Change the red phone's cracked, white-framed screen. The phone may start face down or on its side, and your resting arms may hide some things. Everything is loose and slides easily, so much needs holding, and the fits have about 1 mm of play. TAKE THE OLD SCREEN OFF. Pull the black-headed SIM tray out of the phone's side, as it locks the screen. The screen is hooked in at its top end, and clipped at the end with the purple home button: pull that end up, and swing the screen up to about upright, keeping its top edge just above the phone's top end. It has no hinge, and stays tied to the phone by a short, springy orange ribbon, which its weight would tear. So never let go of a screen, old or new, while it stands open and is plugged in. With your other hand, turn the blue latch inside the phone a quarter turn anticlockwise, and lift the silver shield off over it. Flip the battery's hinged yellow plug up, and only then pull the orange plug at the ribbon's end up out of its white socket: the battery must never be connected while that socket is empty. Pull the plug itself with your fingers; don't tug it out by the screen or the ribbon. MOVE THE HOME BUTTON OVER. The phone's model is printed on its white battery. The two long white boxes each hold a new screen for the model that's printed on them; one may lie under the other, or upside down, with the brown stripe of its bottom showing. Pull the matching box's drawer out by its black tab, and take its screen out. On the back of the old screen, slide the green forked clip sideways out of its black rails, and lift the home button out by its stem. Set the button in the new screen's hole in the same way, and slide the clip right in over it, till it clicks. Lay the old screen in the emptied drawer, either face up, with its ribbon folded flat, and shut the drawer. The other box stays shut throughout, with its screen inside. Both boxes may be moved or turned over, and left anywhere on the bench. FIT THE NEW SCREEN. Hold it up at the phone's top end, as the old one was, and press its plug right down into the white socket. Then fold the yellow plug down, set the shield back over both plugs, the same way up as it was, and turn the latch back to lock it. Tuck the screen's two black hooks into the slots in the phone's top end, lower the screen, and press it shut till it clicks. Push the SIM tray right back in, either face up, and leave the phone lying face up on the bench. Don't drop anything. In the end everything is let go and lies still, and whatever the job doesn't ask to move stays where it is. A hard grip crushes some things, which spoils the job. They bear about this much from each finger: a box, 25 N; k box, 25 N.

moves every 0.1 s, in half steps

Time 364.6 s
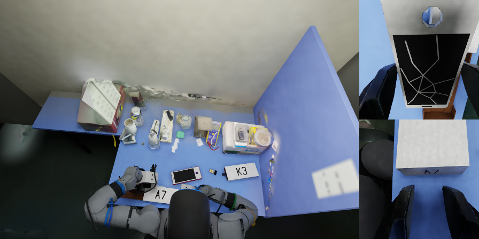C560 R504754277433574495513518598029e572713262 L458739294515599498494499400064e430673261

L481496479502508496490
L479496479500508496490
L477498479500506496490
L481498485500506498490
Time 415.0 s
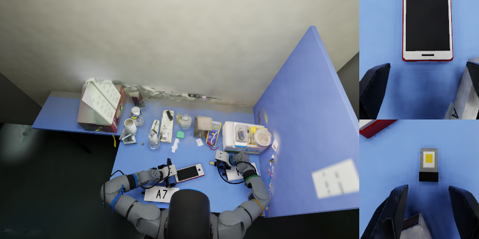C560 R556753321457589513531500595043e579694273 L494748305559579516527499404081e435689278

hold
hold
R496508500 L506508502
R494514502 L512514503
R492518502 L514520503
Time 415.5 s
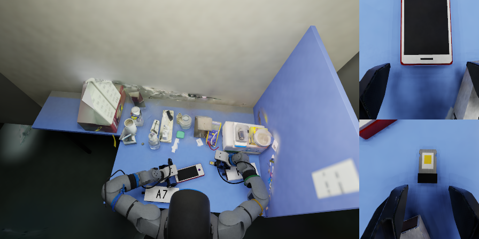C560 R556754322457589514531500595043e578695274 L496749305560578516527499404081e436690279

R492518500 L510520504
R492518498 L508520504500502500500
R492518498 L508518504
R492518498 L508516504
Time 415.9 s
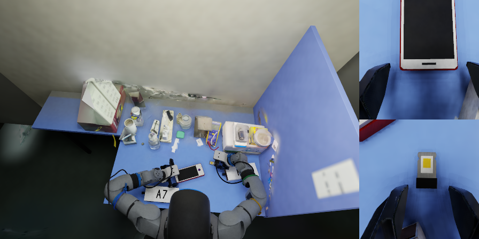C560 R555756323457589514531500595042e577696274 L498752305560578516527499404081e437692280

R494518498 L510512504
R494516498 L508512502
R494514498 L508510502
R494512496 L506508502
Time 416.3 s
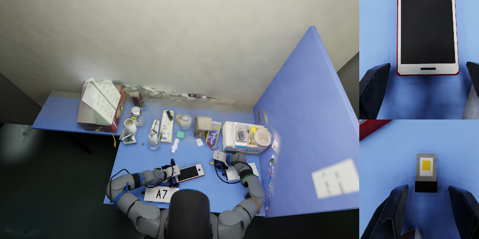C560 R554758323457589514531500595042e576697275 L499754305560578515526498403081e438694281

R496510496 L506508502
R496508496 L506508502
R498508494 L506508502
R498506494 L506508502
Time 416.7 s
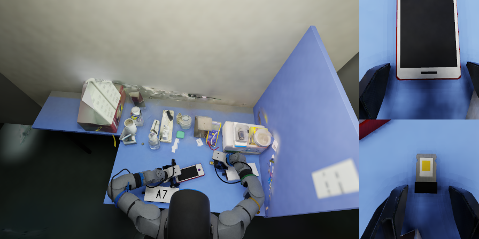C560 R554758323457589514531500595042e576697275 L500755306560578515526498403081e439695282

R498506496 L506508502
R498504496 L506508502
L506508502
L506508502
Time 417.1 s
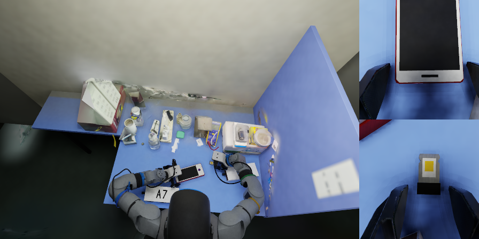C560 R553759322457589514530500595042e576697275 L501757306560579515526498403081e440696282

L508508502
L506508502
L506508502
L504506500
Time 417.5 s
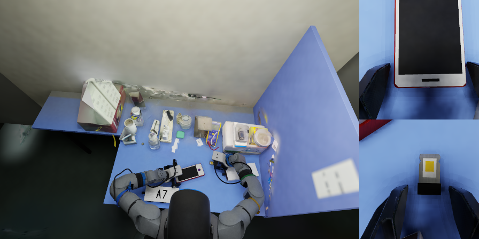C560 R553759322457589513530500595042e576697275 L501758306560579515526498404081e441697283

L504502500
hold
hold
hold
R500500502500500498471 L502500500500500498477
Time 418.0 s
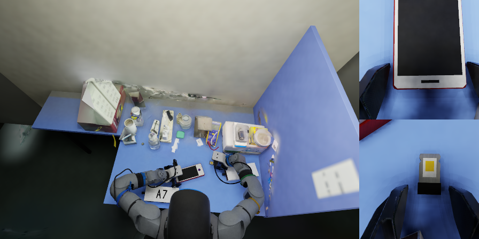C560 R554759322457589513530500595037e576697275 L502758306560578515526499404077e441697283

R500500502500500498471 L502500500500500498477
R500500500500500498483 L502500500500500498487
R498498502502498500491 L502500500500500498490
R498498502502498500491 L502500500500500498490
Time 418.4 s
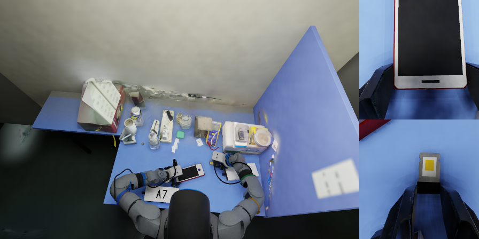C560 R554759322457589513530500595023e576697275 L502758306561578515526499404069e441697283

R500498502500500500491 L500500500500500500490
hold
hold
hold
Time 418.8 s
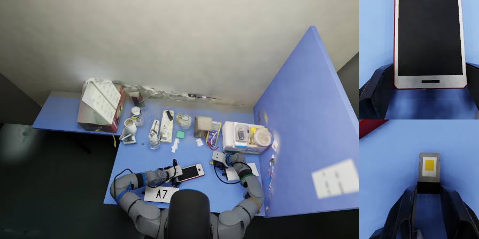C560 R554759322458590514531500595023e576697275 L502758306561578515526499404069e441698283

hold
R496488498 L502500500
R496476494500504502490 L504500500
R494468492502506502490 L504500500500502500490
R490464494502508504490 L504500500
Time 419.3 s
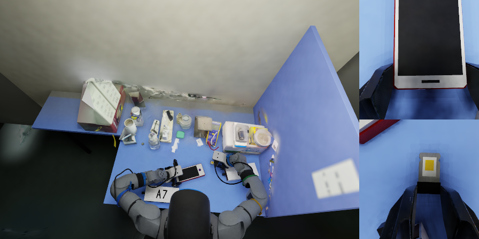C560 R554755322459590515532499595023e578695273 L502758306561578515526499403069e441698283

R490472494500508504490
R487482485500516504490
R483490479500524504490
R479492471500528504490
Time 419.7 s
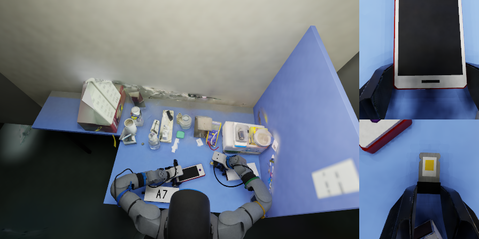C560 R552753319460590519541499591023e581693270 L503758306561578515526499403069e441698283

R481492483500518504490
R485492481500520504490
R485496479502524504490
R483496471502528504490
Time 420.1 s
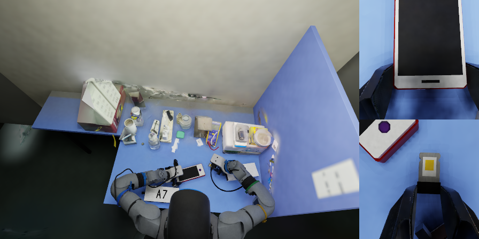C560 R550753315463589524553499585023e583694267 L503758306561578515526499403069e441698283

R479494473502530504490
R481492473502530504490
R481494471502530504490
R479494471502528506490e499534470
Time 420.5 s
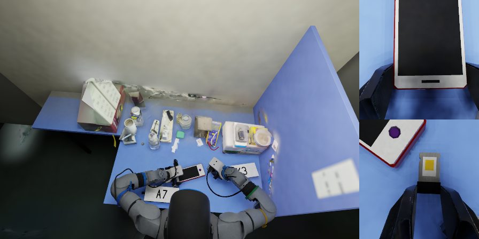C560 R547753310467589532567498574023e584697262 L503758306561578515526499403069e441698283

R477494471502528506490e493540470
R479492473502528504490
R483490475502530502490
R483494471502530504490
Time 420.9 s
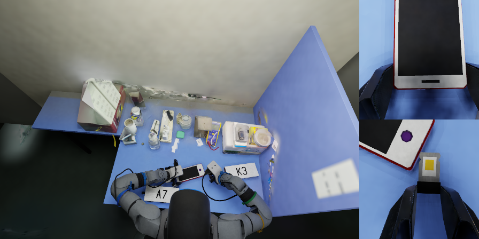C560 R544752306472588538579499561023e582704257 L503758306561578515526499403069e441698283

R483496469502528504490
R482496467502528504490
R480494467500528504490
R480496465500528502490
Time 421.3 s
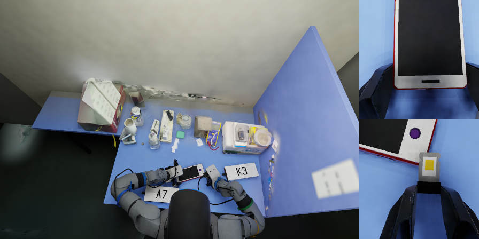C560 R541752301478587545589499546023e577711252 L503758306561578515526499403069e441698283

R487496475500516502490
R485500475500514502490e495508482
R483504473500516502490e493508480
R472508465496520506490
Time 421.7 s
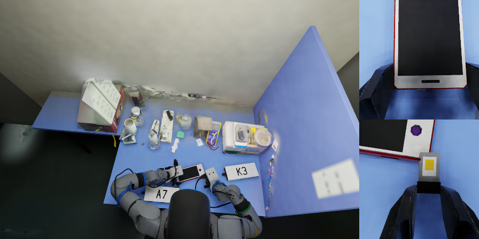C560 R539751299484586549593497536023e575714249 L503758306561578515526499403069e441698283

R470508465496518506490
R471508471498512504490
R471510475498506504490
R473510479
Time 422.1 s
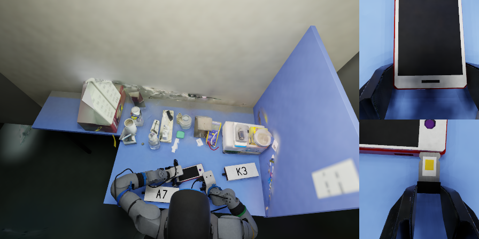C560 R535752295486586549596500529023e571718246 L503758306561578515526499403069e441698283

R477510481498502502490
R479510481
R479510483498502502490
R481510485
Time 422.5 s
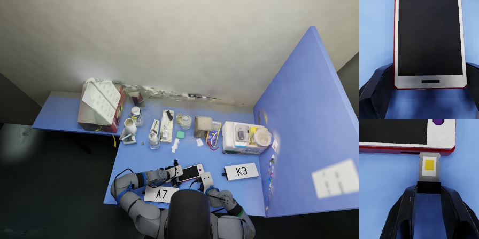C560 R533754294486586550596500527023e569719245 L503758306561578515525499403069e441698283

R481510483
R483508483
R485510485
R485510489
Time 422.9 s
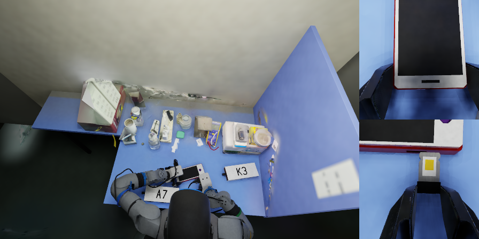C560 R531755294487586550596499527023e568720245 L503758306561578515525499403069e441698283

R487510489
R485510489
R485510489
R485510489
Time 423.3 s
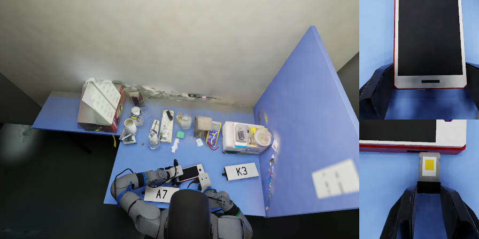C560 R531756294488586550596498526023e567721245 L503758306561578515525499403069e441698283

R485510489
R485510487
R485510487
R485510487
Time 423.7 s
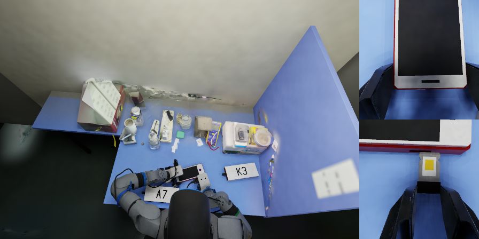C560 R530757294488586550596498526023e566721245 L503758306561578515525499403069e441698283

R483510489
R485510489
R487506489
R489504488
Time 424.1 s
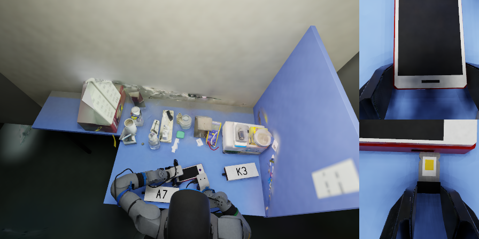C560 R529758294488586550597498526023e566721245 L503758306561578515525499403069e441698283

R487502489
R489502488
R489502488
R492500490
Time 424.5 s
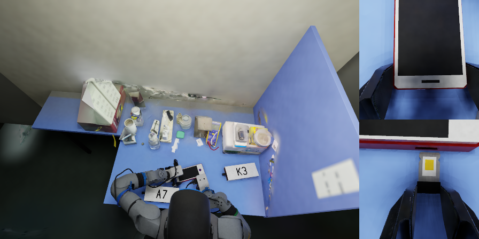C560 R528758293487586549596499527023e565722244 L503758306561578515525499403069e441698283

R496500494
R496500496
hold
hold
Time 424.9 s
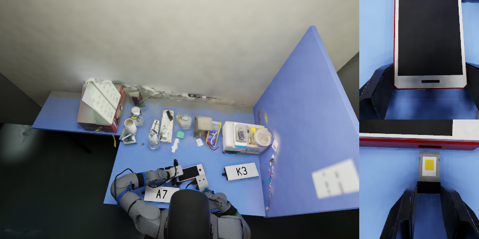C560 R528758293486586549596500527023e565722244 L503758306561578515525499403069e441698283

hold
R500500502500502500490
R498500506
R498500508500502502490
R500500510
R500500510
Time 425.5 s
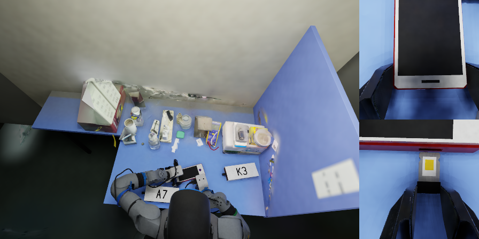C560 R527758294486586549597500526023e565722244 L503758306561578515525499403069e441698283

R501498512
R498498510
R498500510
R496500508
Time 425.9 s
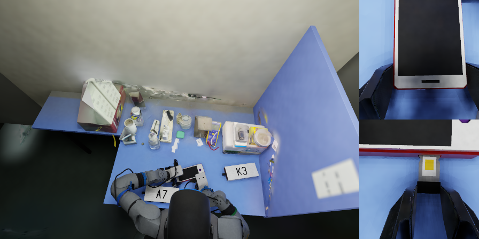C560 R527758295486586550597500526023e564722246 L503758306561578515525499403069e441698283

R498500510
R498500508
R498498508
R496498508
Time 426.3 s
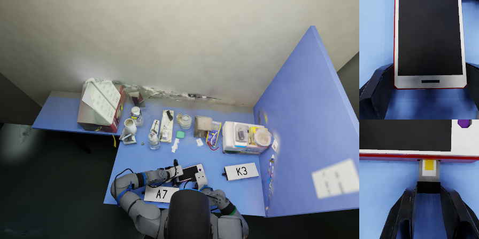C560 R527758296487586550597500526023e564722247 L503758306561578515525499403069e441698283

R496500510
R498500510
R498500510
R498498508
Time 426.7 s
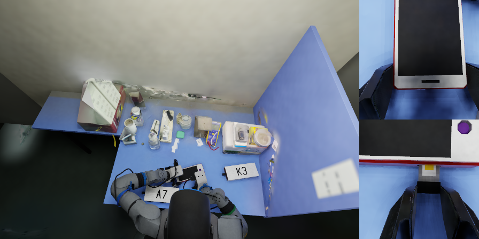C560 R526758298487586550597500526023e563722248 L503758306561578515525499403069e441698283

R498498510
R496498510
R498500510
R498500510
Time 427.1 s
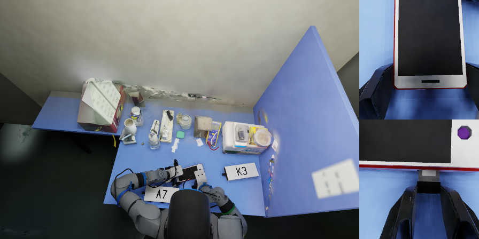C560 R526758299487586550597500526023e563723250 L503758306561578515525499403069e441698283

R498498510
R498498510
R498498510
R499498512
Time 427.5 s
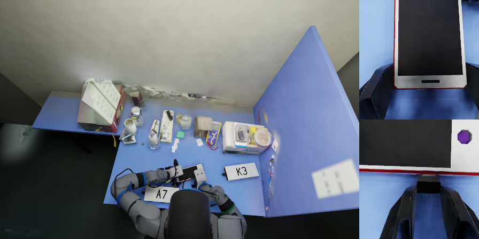C560 R526758300487586549596500526023e563723251 L503758306561578515525499403069e441698283

R499498512
R499498512
R499498512
R499498512
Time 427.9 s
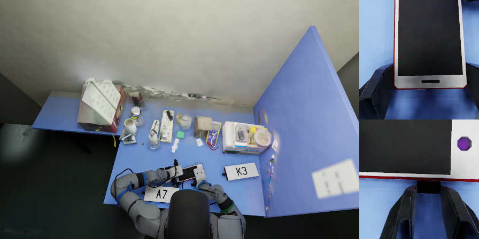C560 R525758301487586549596500526023e562723252 L503758306561578515525499403069e441698283

R499498512
R499498512
R498498510
R500498506
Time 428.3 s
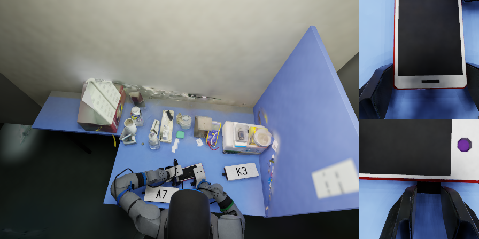C560 R525758302487586549596500526023e562723253 L502758307561578516526500403069e441698283

R500498506
R500498506
R500498504
R500498504
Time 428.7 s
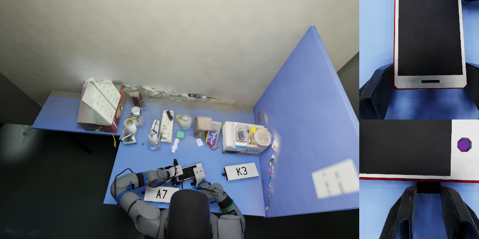C560 R525758303487586549596500527023e562723253 L502758307561578516526500404069e441698283

R502498504
R502498504
R500498504
R500498504
R500498504500500500514
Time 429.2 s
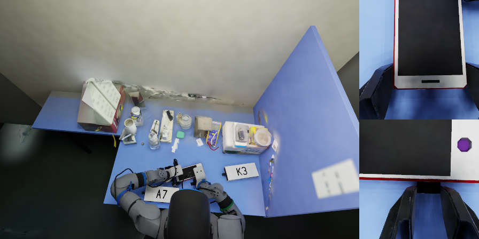C560 R525758303486586549596500526025e562723253 L502758307561578516526500403069e441698283

R500498504
R500498502500500502496
R502498502502500500488
R498498502502500502492
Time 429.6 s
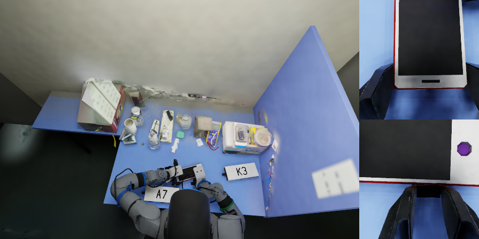C560 R525758303486586549596501527024e562723254 L502758307561578515526499403069e441698283

hold
hold
hold
R500498500500500500516
R500500500500500500516
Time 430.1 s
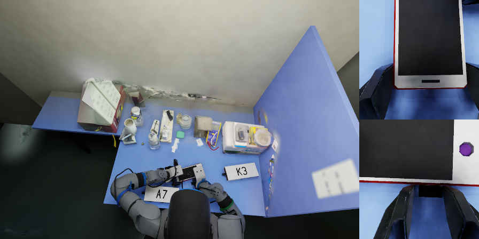C560 R524758303485586549596502527034e562723254 L502758307561578516526499403069e441698283

R502500500500500498510
hold
hold
hold
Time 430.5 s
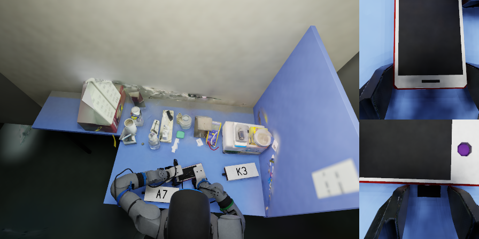C560 R525758303486586549596501526039e562723253 L502758307561578516526499403069e441698283

hold
R500500494
R502500490
R501500486
R501500486
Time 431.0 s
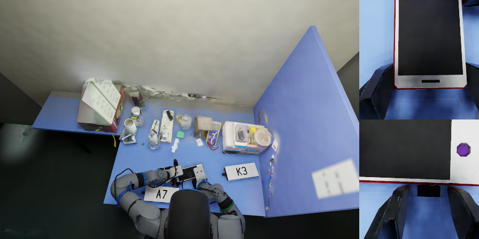C560 R525758302486586550597501526039e562723253 L503758306561578515525499403069e441698283

R503502486
R503502484
R503502486
R501502486
